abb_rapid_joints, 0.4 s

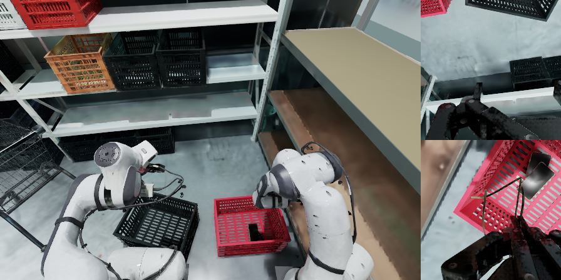R joints 29 35 -16 -144 16 181 -43, 446 -272 447, 8 -14 -99, -66 74 -16, 4. L joints -1 -64 11 -161 8 125 3, 343 359 912, 46 0 -89, 1 100 1, 87. Camera -129 78 1607, 68 3 -73, 3 -100 -1
T_ROB_R: MoveAbsJ [29.0,35.4,-16.4,-144.1,15.6,181.0,-43.4], vmax, fine, tool0;
T_ROB_R: g_MoveTo 4.5;
T_ROB_L: MoveAbsJ [-0.5,-64.4,10.6,-161.4,7.7,125.2,2.5], vmax, fine, tool0;
T_ROB_L: g_MoveTo 87.1;

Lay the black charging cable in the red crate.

T_ROB_R: MoveAbsJ [16.2,43.6,-5.4,-141.9,6.9,188.6,-54.2], vmax, fine, tool0;
T_ROB_R: g_MoveTo 0.0;
T_ROB_L: g_MoveTo 87.8;
